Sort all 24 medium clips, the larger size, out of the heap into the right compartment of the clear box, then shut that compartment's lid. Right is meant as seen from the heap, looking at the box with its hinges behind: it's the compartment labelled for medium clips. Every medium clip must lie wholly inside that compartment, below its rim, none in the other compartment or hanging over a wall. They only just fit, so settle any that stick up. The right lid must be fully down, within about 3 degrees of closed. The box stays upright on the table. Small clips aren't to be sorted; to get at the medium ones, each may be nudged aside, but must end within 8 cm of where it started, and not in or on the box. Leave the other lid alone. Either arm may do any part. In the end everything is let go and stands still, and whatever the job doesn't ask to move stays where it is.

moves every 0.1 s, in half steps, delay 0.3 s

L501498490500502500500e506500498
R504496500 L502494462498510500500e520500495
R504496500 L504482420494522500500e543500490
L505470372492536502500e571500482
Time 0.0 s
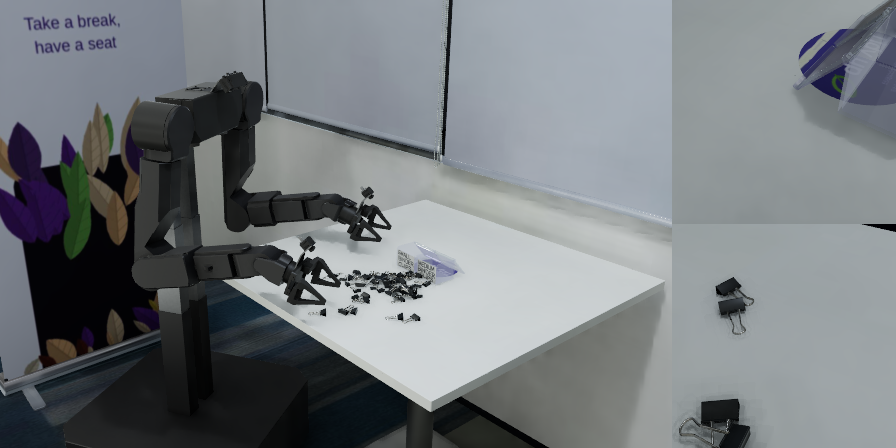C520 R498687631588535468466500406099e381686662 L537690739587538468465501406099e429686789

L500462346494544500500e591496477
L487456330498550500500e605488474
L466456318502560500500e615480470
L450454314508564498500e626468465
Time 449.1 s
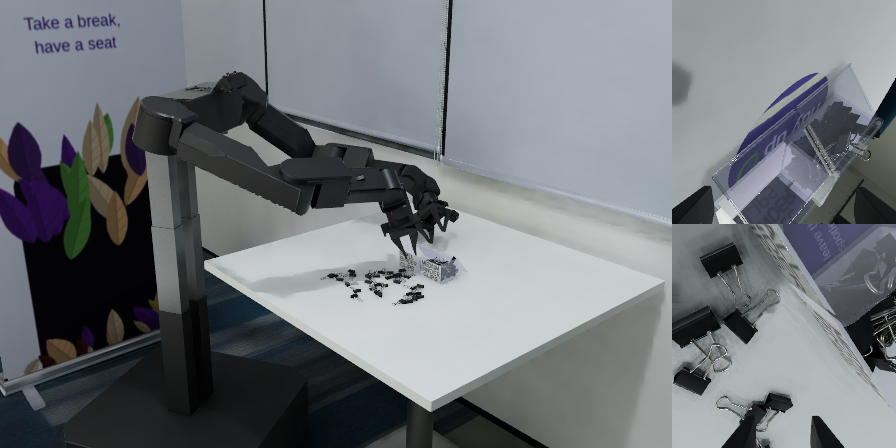C520 R549686684531595497594470513023e477617646 L574690732513556418550425456060e499646801

R473510514486466509500
R481508513490480505500
R487512517496486502500
R489520517498488504500
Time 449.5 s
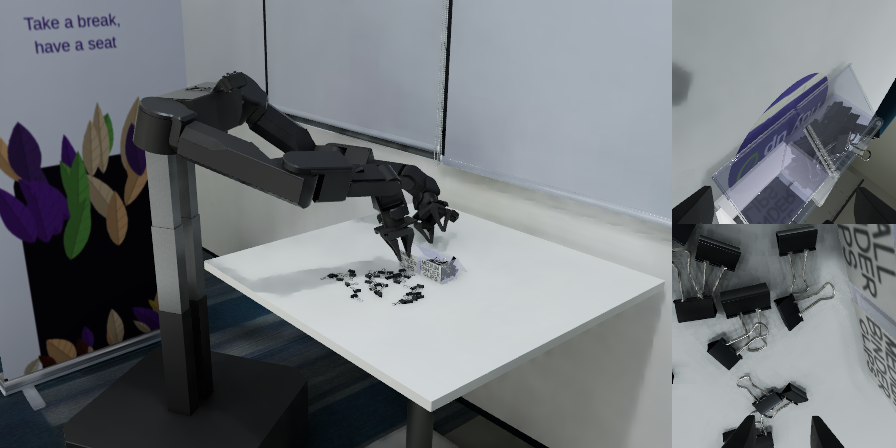C520 R545687683527596492591477534023e478613647 L574690732513556418550425456060e499646801

R489520513496488506500
R491518513496488504500
R492518506494490504500
R492516504496494504500
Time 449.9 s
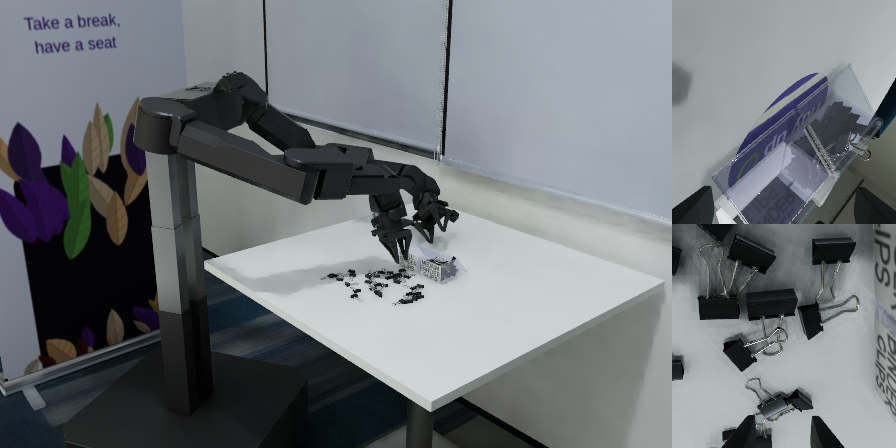C520 R543689684526596491587480545023e479611649 L574690732513556418550425456060e499646801

R494510508
R494506508
R494506506
R494506506
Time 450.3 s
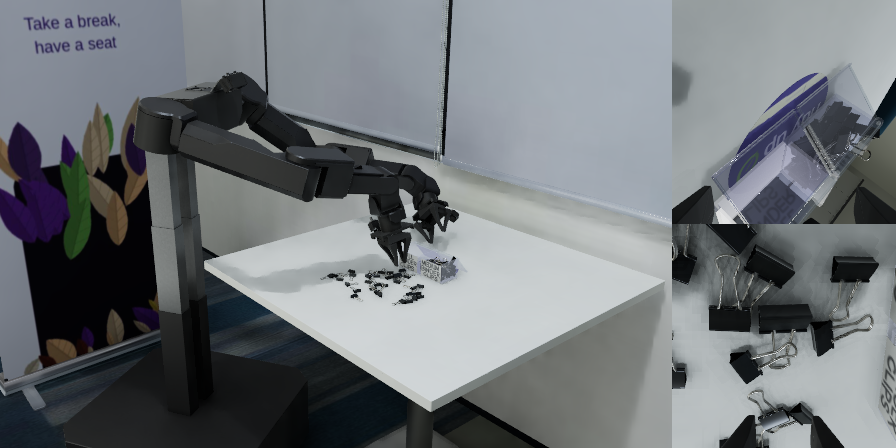C520 R543691684525596490585483549023e480610651 L574690732513556418550425456060e499646801

R494506506
R496504506
R498502504
R498500504
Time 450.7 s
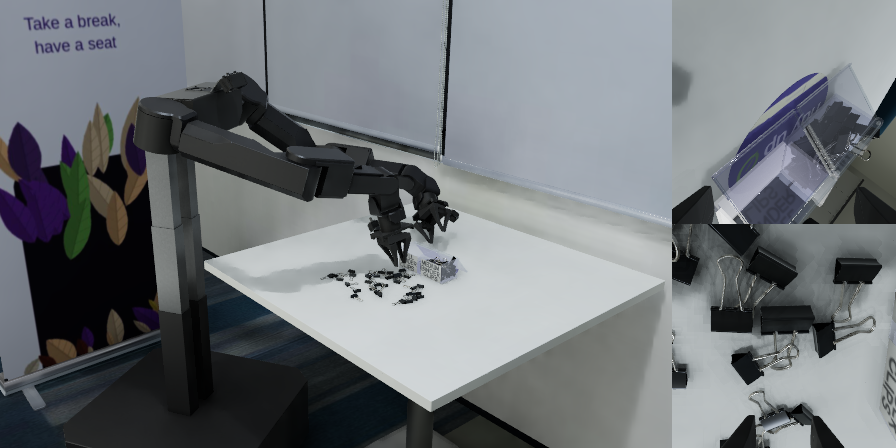C520 R543691684525596489585483549023e480610651 L574690732513556418550425456060e499646801

hold
hold
hold
R495518488500504502483
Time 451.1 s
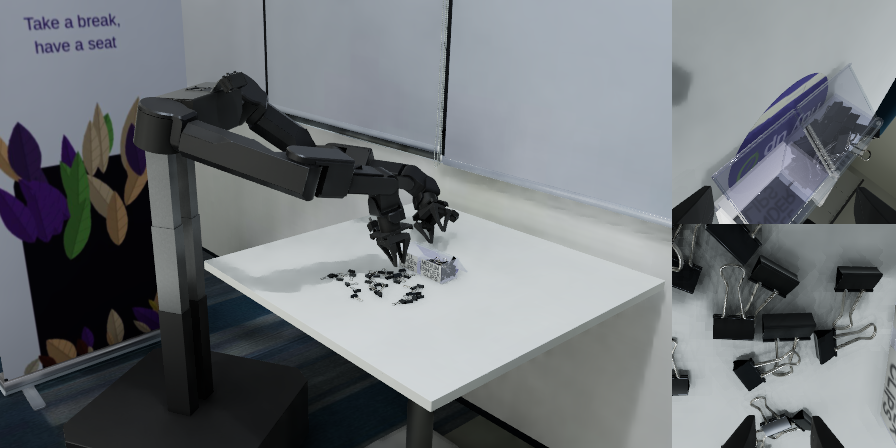C520 R542691684525596489585484549023e480610651 L574690732513556418550425456060e499646801

R490538472500508502483
R492548472500508504495
R493554476500506504506
R495538478496504502506
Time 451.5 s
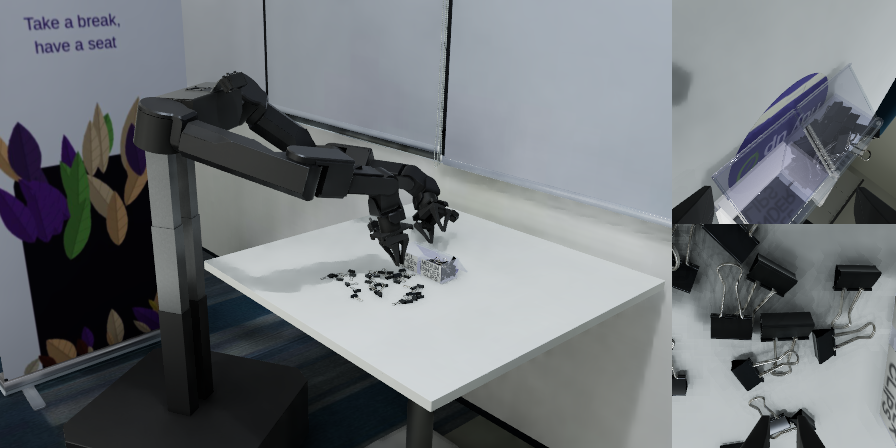C520 R543692684526596490586482548000e480611651 L574690732513556418550425456060e499646801

R493520490498502504505
R496508498
R498506496
R496506496
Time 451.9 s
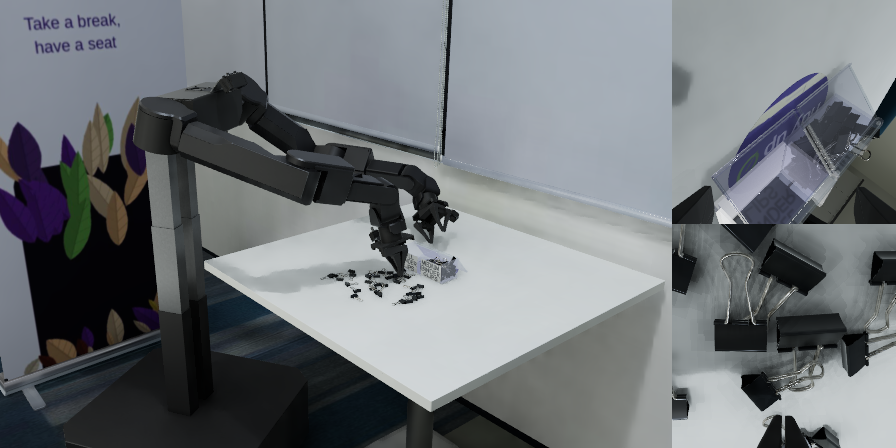C520 R543698681524596489587483546001e479613652 L574690732513556418550425456060e499646801

R496508494
R496512496
R498518496
R496522498
R496520500
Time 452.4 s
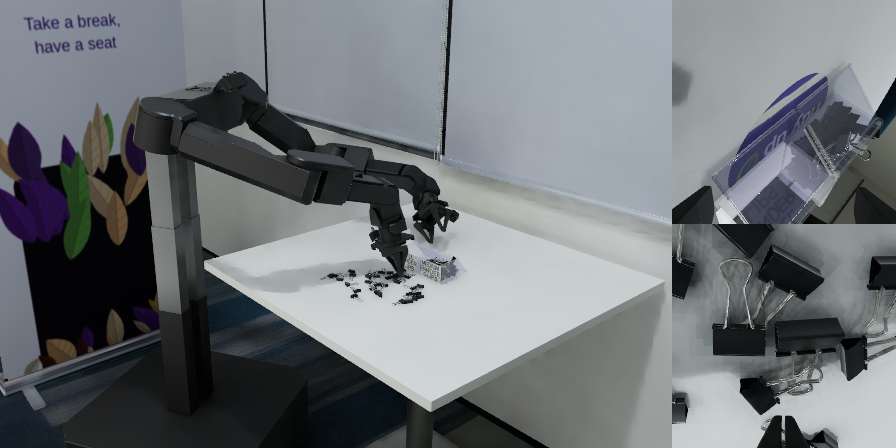C520 R543698681524596489587484546001e480613652 L574690732513556418550425456060e499646801

R494514496
R493508486
R491506478
R488506473
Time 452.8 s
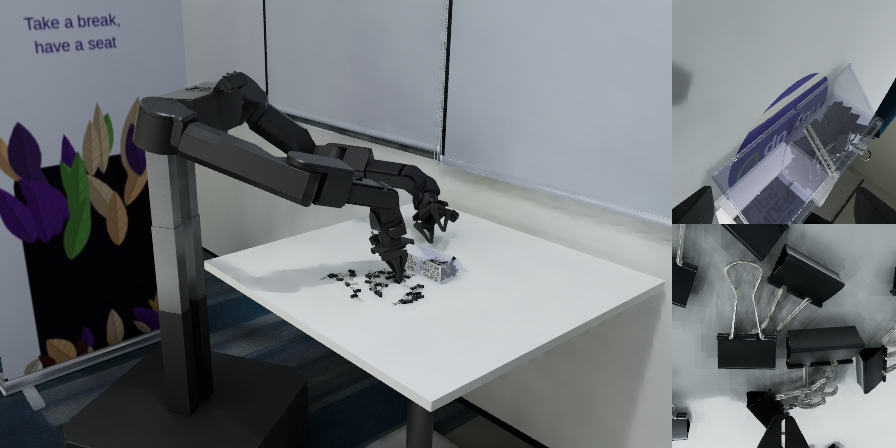C520 R543701680523597489587484546001e479614653 L574690732513556418550425456060e499646801

R488506471
R491506474
R491506474
R488506469
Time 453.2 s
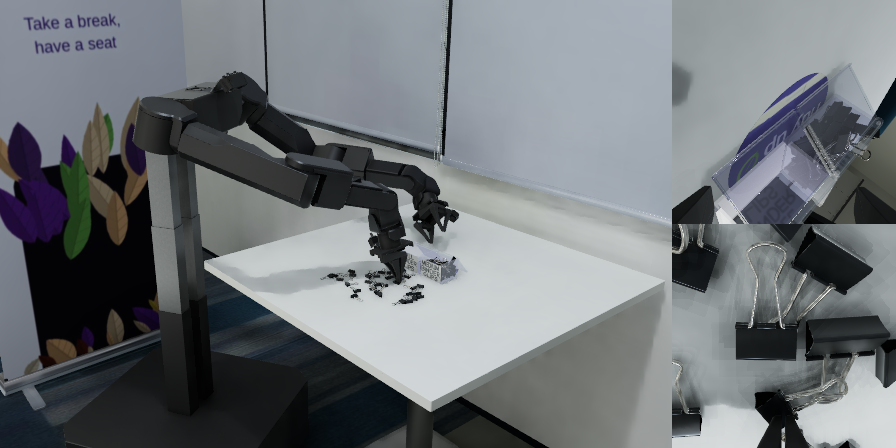C520 R542701678523597489587484546001e479614650 L574690732513556418550425456060e499646801

R490506470
R493506478
R489486491
R486466497
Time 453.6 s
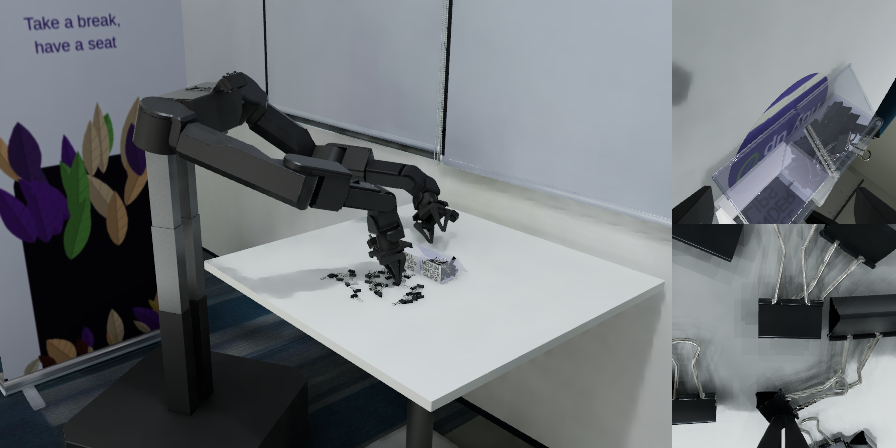C520 R541701675524597490587483546001e478614647 L574690732513556418550425456060e499646801

R495464520502500500520
R512466539504500498520
R517470549504498498511
R516476545
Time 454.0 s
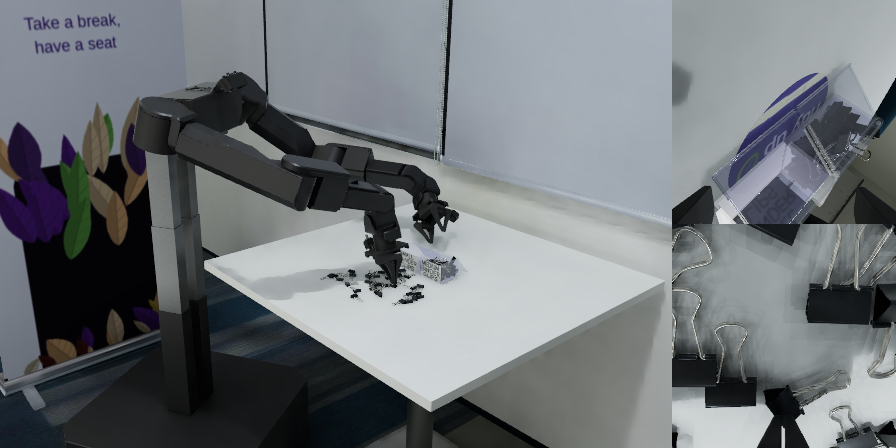C520 R538700673522597487588486546006e477614645 L574690732513556418550425456060e499646801

R512482527
R511490515
R513494513
R513496517
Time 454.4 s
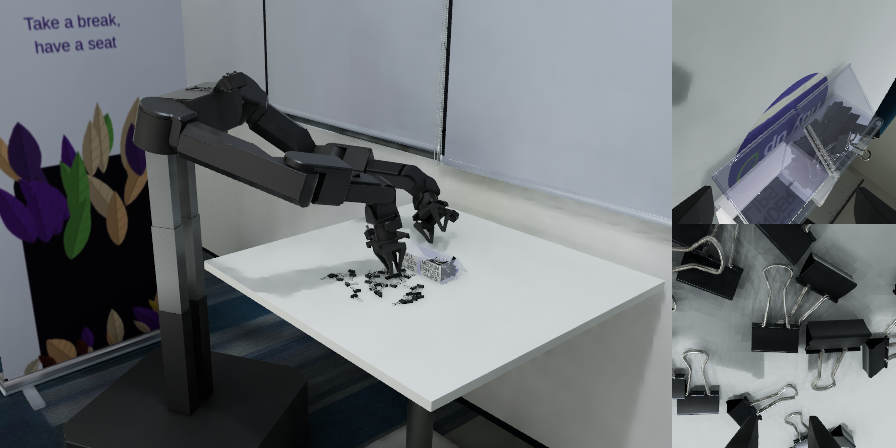C520 R540696681523597488587485547021e479613649 L574690732513556418550425456060e499646801

R511498515
R511498511
R511500509
R508502508
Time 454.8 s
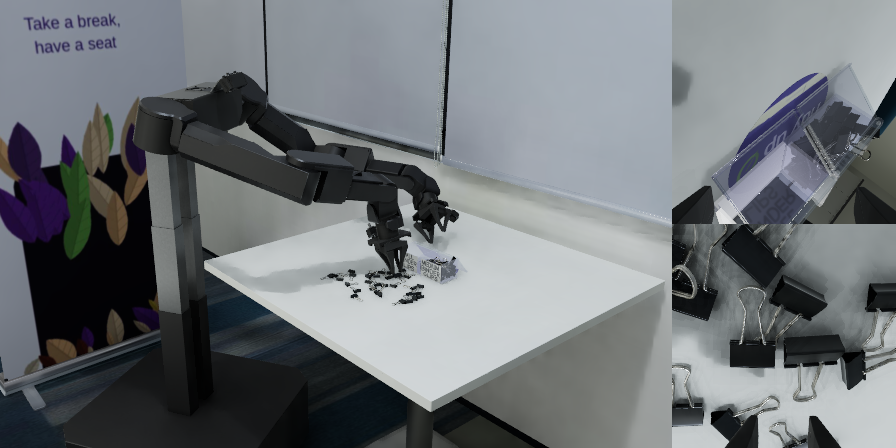C520 R541696684522597489587485546021e480613652 L574690732513556418550425456060e499646801

R506500504
hold
hold
hold
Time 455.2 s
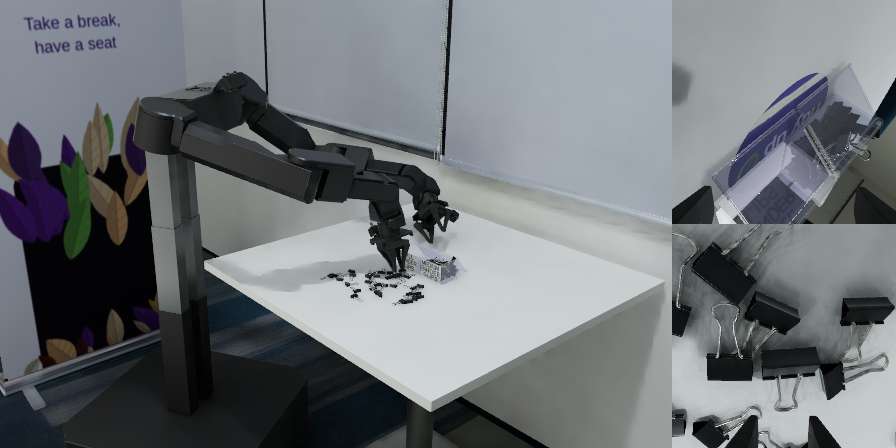C520 R542696686523597489587485546021e480613655 L574690732513556418550425456060e499646801

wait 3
R504498496
R508500492
R507506490
R508508492
R506512498
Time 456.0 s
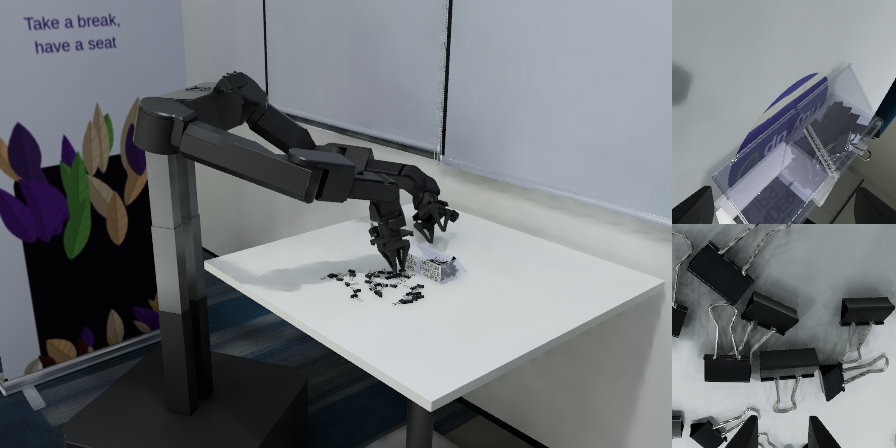C520 R543697686522597489587485546021e480613655 L574690732513556418550425456060e499646801

R504514500
R502516498
R500514496
R498510496
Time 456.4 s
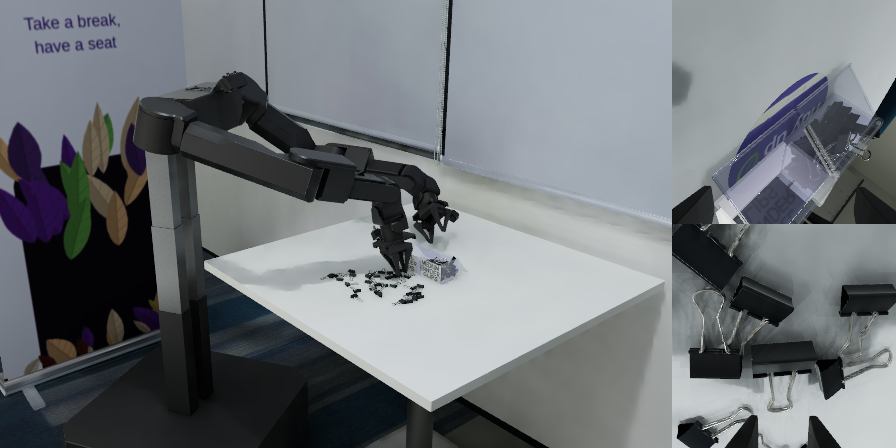C520 R544698684523597489587484546021e481612657 L574690732513556418550425456060e499646801

R496508500
R496506502
R496506502
R496506502
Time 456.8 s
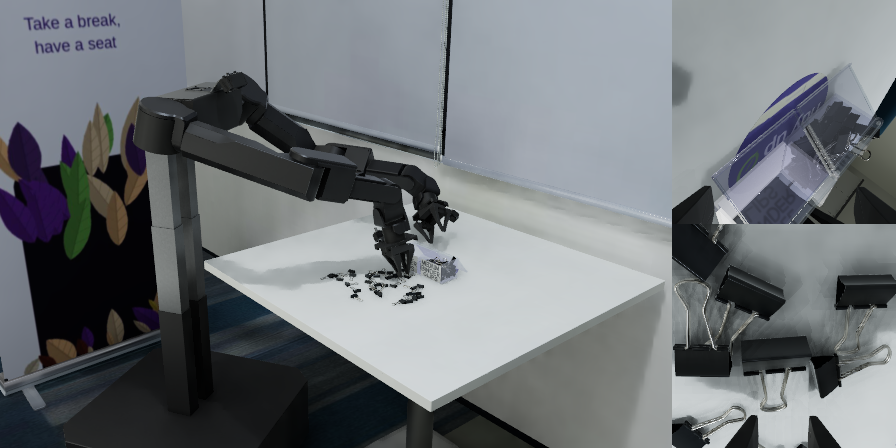C520 R545699684524596488587484546021e481612658 L574690732513556418550425456060e499646801

R496506502
R496506502
R496506502
R496504500
hold
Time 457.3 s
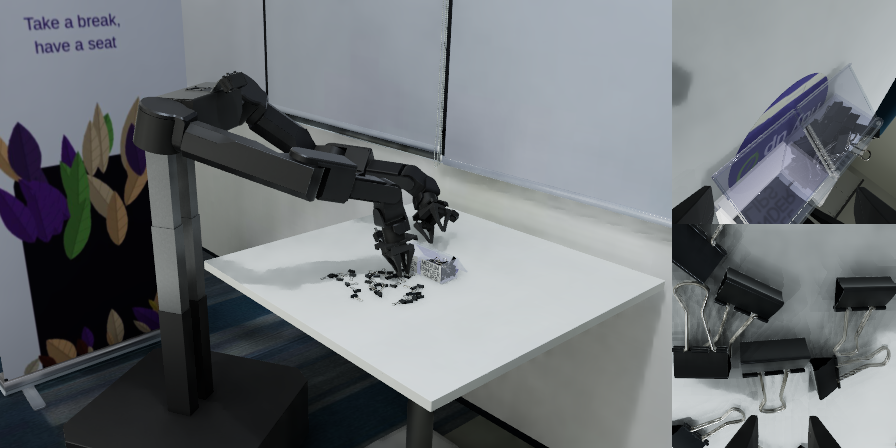C520 R545699684524596489587484546021e481613658 L574690732513556418550425456060e499646801

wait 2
R494504504
R490506507498500500500
R490506507
R493502510
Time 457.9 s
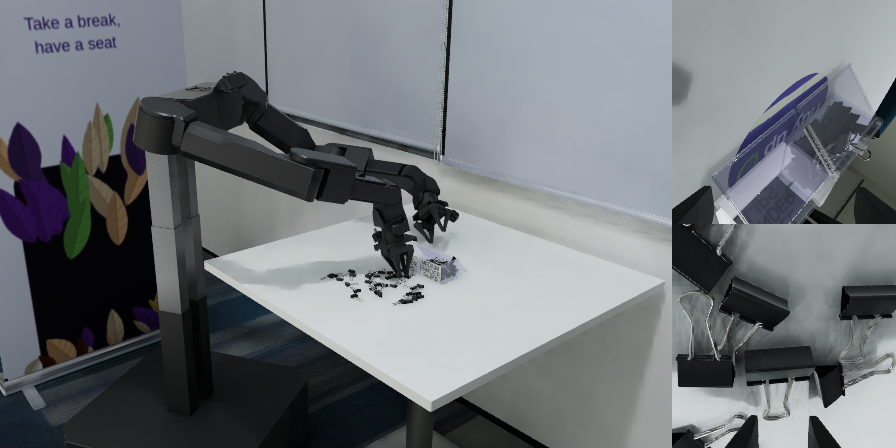C520 R545700684524596488587484546021e481613658 L574690732513556418550425456060e499646801

R498496504
R498496506
R500496504
R500496504
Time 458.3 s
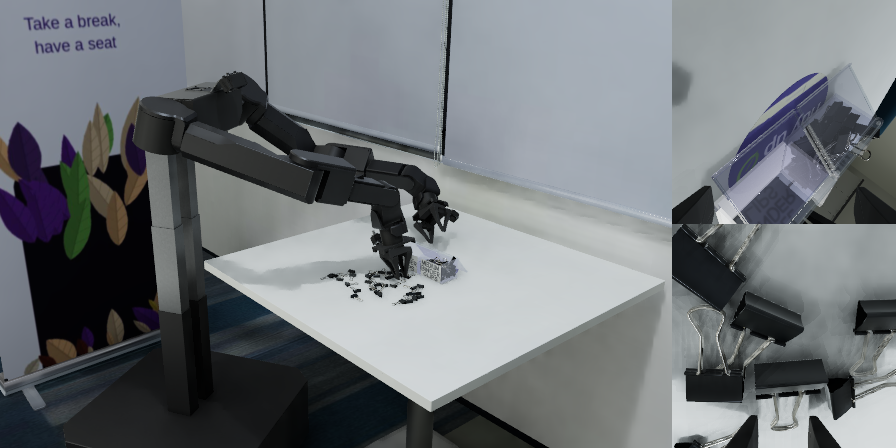C520 R544701684524596486587485547021e481614658 L574690732513556418550425456060e499646801

hold
R502502502
R502506498
R504510494
R504514492
